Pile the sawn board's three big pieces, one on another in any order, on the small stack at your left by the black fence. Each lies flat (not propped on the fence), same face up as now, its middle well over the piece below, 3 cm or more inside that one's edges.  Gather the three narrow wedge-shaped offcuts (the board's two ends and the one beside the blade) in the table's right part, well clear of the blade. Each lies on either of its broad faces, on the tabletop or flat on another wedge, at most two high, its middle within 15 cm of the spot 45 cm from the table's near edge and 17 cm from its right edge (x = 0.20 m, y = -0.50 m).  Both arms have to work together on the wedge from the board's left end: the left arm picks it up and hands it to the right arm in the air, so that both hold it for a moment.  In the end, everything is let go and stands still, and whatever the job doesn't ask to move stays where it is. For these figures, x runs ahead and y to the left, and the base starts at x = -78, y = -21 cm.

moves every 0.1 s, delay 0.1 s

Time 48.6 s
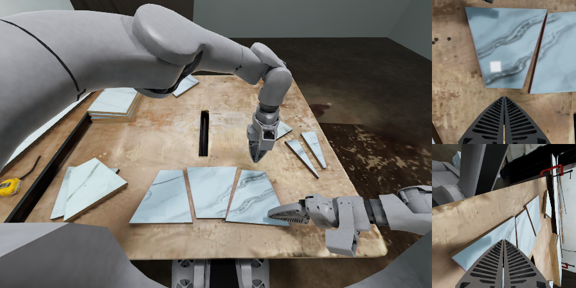C549 R539641297424563517440422520000e607576211 L539644351497600491400498507000e484518315 E500548

R483501485506486492500e522481505
R488501486504489494500
R494501492502495497500
R498501497e505494500
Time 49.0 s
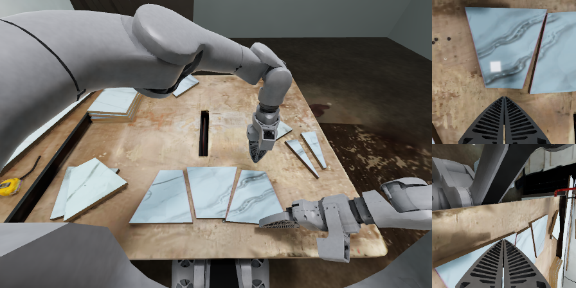C549 R533641293428569510432427505000e612572213 L539644351497600491400498507000e484518315 E500548

Re505494500
hold
hold
hold
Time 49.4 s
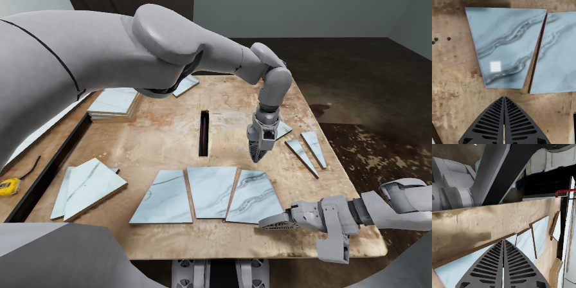C549 R533642292428569510432427506000e613571213 L539644351497600491400498507000e484518315 E500548

hold
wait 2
R500513501 L500513500
R500527501 L501527501
R499524502e504499505 L502527498
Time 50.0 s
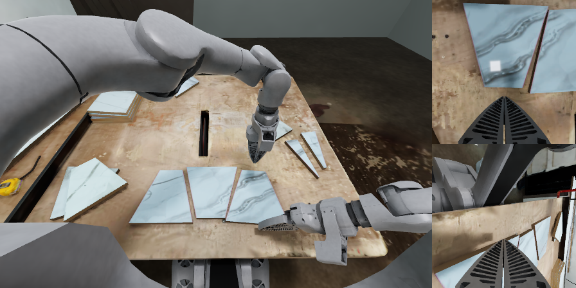C549 R533646292428569510431428506000e612572212 L539647352497600492400497507000e485520315 E500548

R499516503e511492507 L503521495e507520494
R503514500 L502514496e503513496
R501511499 L499513494
R500506502 L499507496
